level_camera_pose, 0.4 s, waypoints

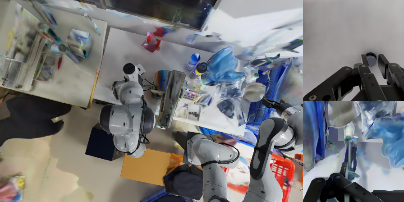R 642 952 82, 8 87 48, -98 -1 18, 88. L -120 1330 257, -1 100 0, -98 -1 19, 23. Camera 1326, 0 100 8, 100 0 0
R660738271508587548402499518088 L470832314499600500402499519023

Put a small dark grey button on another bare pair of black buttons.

R661738271 L482796309499600499409500541022
